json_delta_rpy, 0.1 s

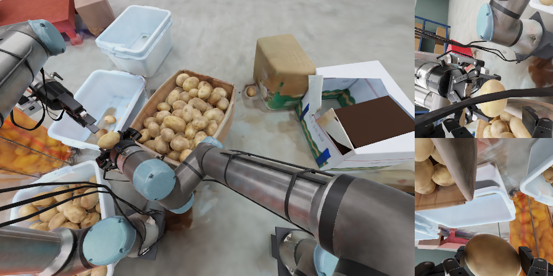R 275 372 452, 44 77 -47, -87 50 0, 71. L 306 422 487, -44 -77 -46, 8 48 -87, 76. Camera 82 17 933, 44 8 -90, 11 -99 -4

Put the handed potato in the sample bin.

{"right": {"grip": 0.35}, "left": {"position": {"x": -6.6, "y": -10.0, "z": -6.6}, "rotation": {"roll": 0.0, "pitch": 0.3, "yaw": 0.0}, "grip": 0.86}}
